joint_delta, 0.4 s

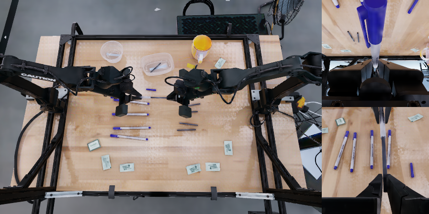R joints 2 84 52 -7 2 2, -5 -45 155, 2 77 -64, 100 -2 0, 4. L joints 1 77 46 -11 1 1, -2 77 154, 0 -76 -65, 100 -1 0, 8. Camera -309 -17 972, 31 1 -95, 1 -100 -1

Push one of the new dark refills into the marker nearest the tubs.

R500512511503500500496 L500500500500500500492
